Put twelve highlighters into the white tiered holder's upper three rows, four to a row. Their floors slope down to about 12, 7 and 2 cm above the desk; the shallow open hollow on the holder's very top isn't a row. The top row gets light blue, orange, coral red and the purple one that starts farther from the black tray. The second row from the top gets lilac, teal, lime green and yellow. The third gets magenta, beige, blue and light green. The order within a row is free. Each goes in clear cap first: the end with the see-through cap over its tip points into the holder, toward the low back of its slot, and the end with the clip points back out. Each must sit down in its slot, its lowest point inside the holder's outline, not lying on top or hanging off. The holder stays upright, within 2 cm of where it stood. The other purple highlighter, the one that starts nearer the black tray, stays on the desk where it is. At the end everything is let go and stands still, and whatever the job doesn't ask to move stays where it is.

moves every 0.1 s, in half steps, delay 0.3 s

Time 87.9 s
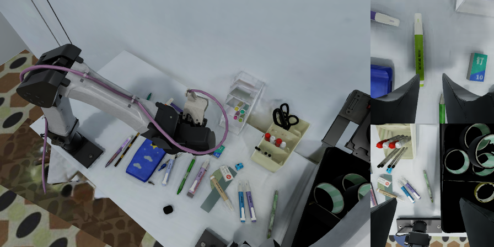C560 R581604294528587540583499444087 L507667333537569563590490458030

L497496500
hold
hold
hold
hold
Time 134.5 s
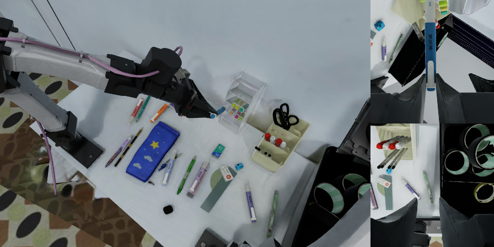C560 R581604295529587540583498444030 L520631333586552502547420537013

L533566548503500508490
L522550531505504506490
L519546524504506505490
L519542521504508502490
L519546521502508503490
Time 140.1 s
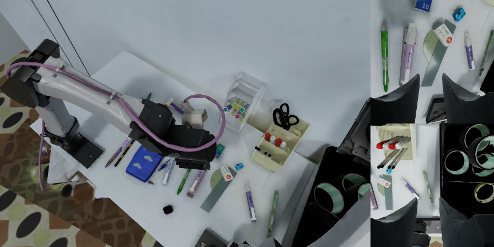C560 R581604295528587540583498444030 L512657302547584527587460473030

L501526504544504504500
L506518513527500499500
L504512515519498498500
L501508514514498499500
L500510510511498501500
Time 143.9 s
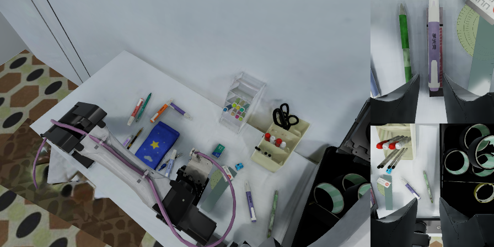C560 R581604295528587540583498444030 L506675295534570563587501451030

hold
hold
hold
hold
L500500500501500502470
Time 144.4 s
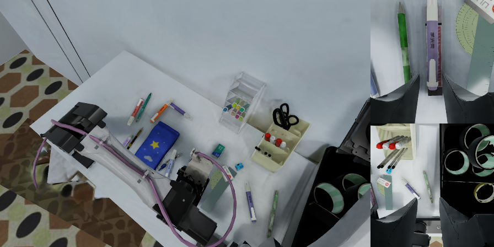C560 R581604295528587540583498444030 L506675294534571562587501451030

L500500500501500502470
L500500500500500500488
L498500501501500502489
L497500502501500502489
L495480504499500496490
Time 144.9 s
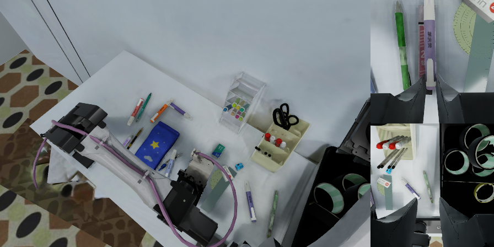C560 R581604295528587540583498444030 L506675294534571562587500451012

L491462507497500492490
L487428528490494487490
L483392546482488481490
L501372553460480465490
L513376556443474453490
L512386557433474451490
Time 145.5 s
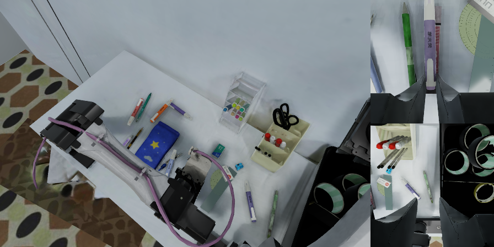C560 R581604295528587540583498444030 L504672295534572561588499452012

L503394559430478453490
L500396558427480453490
L498394558427482453490
L497398551426484452490
L496404544425484450490
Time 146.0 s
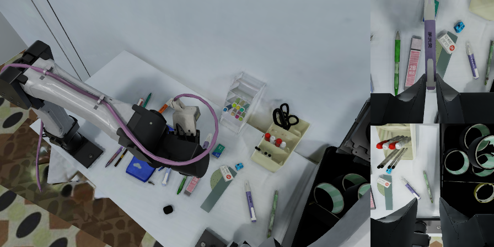C560 R581604295528587540583498444030 L510648308552576539585454476012

L494408538423488448490
L493406533422492447490
L505434529436498461490
L519464524451504477490
L521496514467506490490
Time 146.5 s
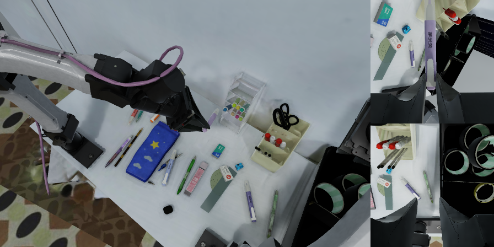C560 R581604295528587540583498444030 L514627322577562516560422516012

L517516509477506500490
L507510499486506501490
L502494496490504497490
L499484496493502495490
L500482497493502495490
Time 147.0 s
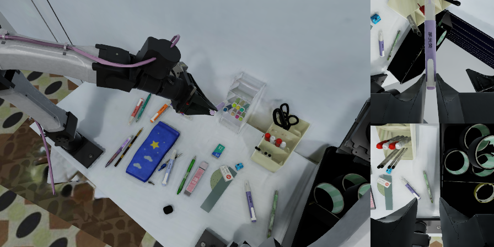C560 R581604295528587540583498444030 L518623329583555504550421535012

L499482498493500495490
L499482498495500494490
L500482500495500494490
L498486501
L497490500
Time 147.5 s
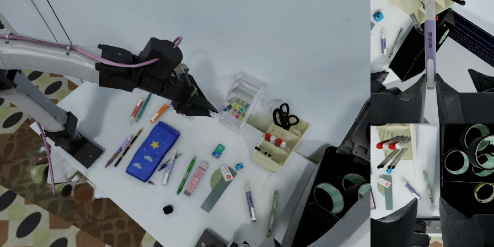C560 R581604295528587540583498444030 L518623329583556502551422536012

L496490498
L496492498
L497494500
hold
hold
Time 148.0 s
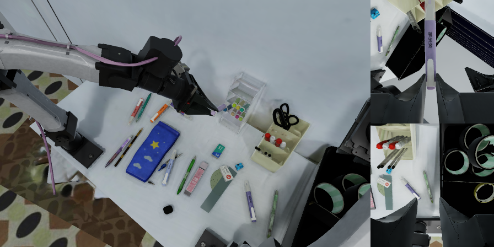C560 R581604295528587540583498444030 L519622329584554501550422537012

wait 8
L506510511500498503490
L513516523500496503490
L523526535500494503490
L534538540501496504490
L537550540499498506490
L538546539
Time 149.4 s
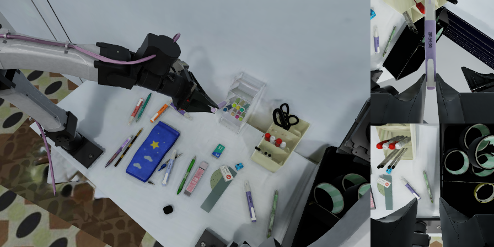C560 R581604295528587540583498444030 L519621331585552502548421538012

L535546538
L535550538504506505490
L528538526504506505490
L527532522502508503490
L529520523504508499490
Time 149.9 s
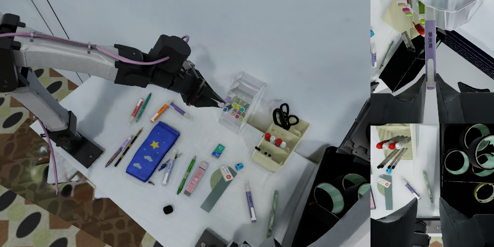C560 R581604295528587540583498444030 L525629340585553504547422541012

L528520526503506498490
L526520520504506499490
L520514512503506500490
L520510512503506500490
L521506514503506498490
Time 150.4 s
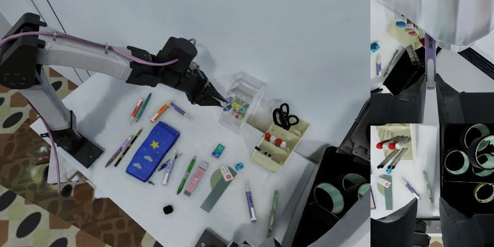C560 R581604295528587540583498444030 L528636345584554503549423540012

L522510515503506498490
L521510514503506498490
L519508505
L516506498
L515504496
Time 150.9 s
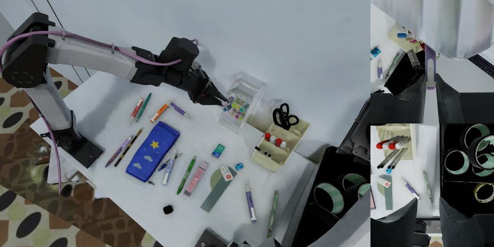C560 R581604295528587540583498444030 L529638347584554501549423540012

L512508496
L512508498
L512508498
L512508498
L512508498
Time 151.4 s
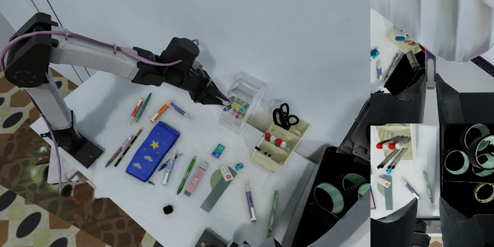C560 R581604295528587540583498444030 L530638348585553501548422539012

L512504498
L509498498
L504496499
hold
hold
hold
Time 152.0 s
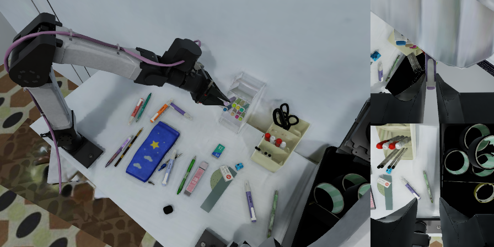C560 R581604295528587540583498444030 L531639348584553501549422538012

L502500499498500501514
L500500500498500501511
L500502500498500501508
L497504500
L497504500
L497504500
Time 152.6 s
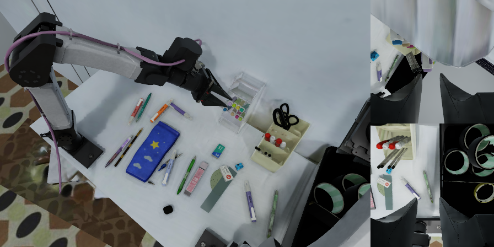C560 R581604295528587540583498444030 L532639348585553501549421537023

L486490486500502500500
L474478467
L451472477507502502500
L430466492512498503500
L404498530530504515508
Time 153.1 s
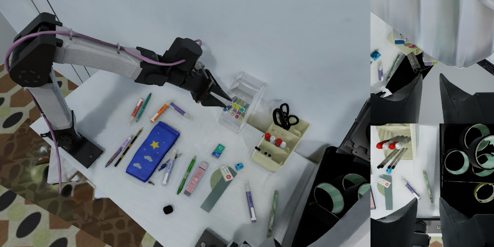C560 R581604295528587540583498444030 L531639347584554500550422538022

L387536554542510531508
L372564573549518540505
L365574574552524543500
L359572570550530544500
L354570570550532547500
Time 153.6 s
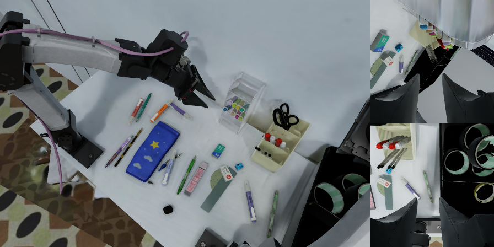C560 R581604295528587540583498444030 L515639348576565502562427528030

L349570571551534549500
L346572573551536551500
L345572572551536554500
L343572573550538560500
L362564561545536556500
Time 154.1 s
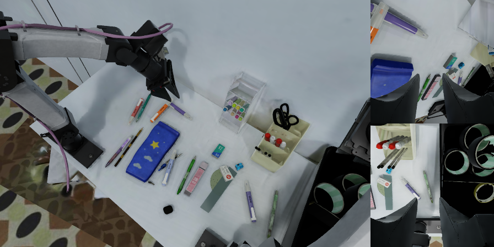C560 R581604295528587540583498444030 L487653362552585509585448500030

L379556553538532551500
L409546536525524541500
L430540525517516535500
L452530513510510525500
L462526504505504519500
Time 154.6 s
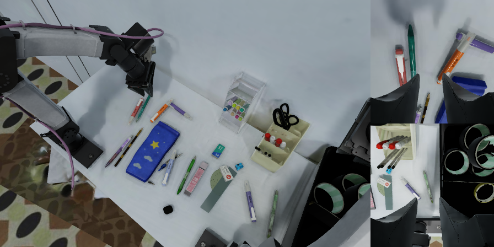C560 R581604295528587540583498444030 L464664374527594522594479473030

L467522500503500513500
L472518500502498512500
L472518497500498510500
L473518498500498510500
L479514499501498507500
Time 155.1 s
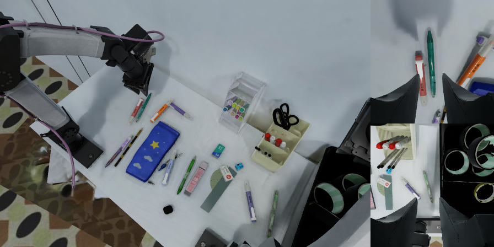C560 R581604295528587540583498444030 L460666377521594526593488466030

L487506500
L494504499
hold
hold
hold
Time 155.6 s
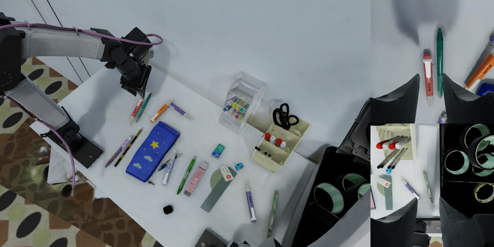C560 R581604295528587540583498444030 L457669377517595526594493467030

hold
L505506506498500501494
L508512514498500504494
L510522515493500508500
L512524516493500508500
L514518514497500505500
L511514511497500502500
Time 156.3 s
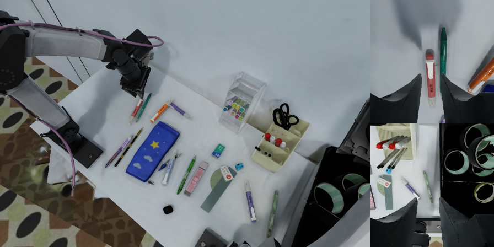C560 R581604295528587540583498444030 L456671376514596524594495467025

L510510510498500501500
L511508511498500501500
L510506510
L511506511498500501500
L511508511
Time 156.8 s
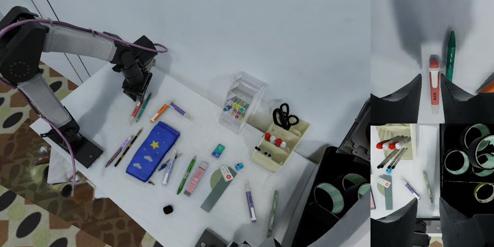C560 R581604295528587540583498444030 L454677376507598518595499468025

L510510510498500501500
L514502512
L514500512
L513500510
L513500510
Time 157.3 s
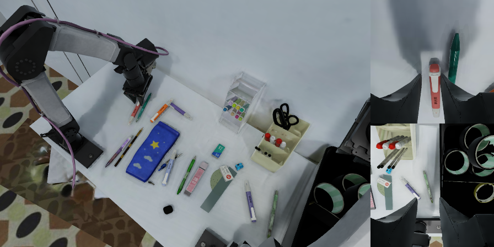C560 R581604295528587540583498444030 L454679375505599516595501467025

L511500511
L509500508
L507500505
L505500503
L504500502
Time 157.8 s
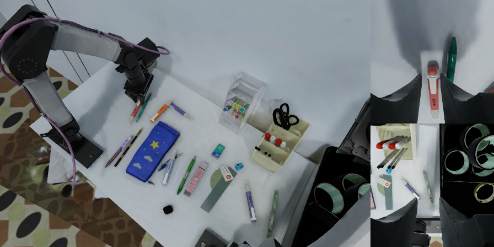C560 R581604295528587540583498444030 L455679376505599516595501467024

hold
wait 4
L500500500500500500476
L500500500500500500476
L499500498498500501489
L499500498498500501489
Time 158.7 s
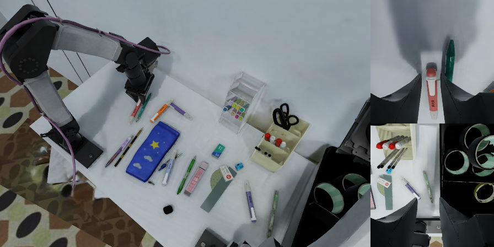C560 R581604295528587540583498444030 L455679377505598517595500467018

L499500498498500501489
L493484495505500496490
L488468492508500491490
L498436478519510479490
L512406470528520468490
L541402465535542460490
L563412460536560459490
L569428448534572463490
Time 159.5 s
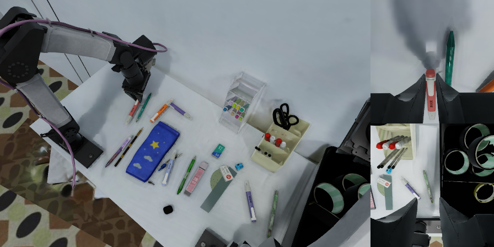C560 R581604295528587540583498444030 L455674375511597522594497466012

L567434439534576463490
L569432430536580461490
L566432422536582461490
L565434415537582460490
L564434411539582459490
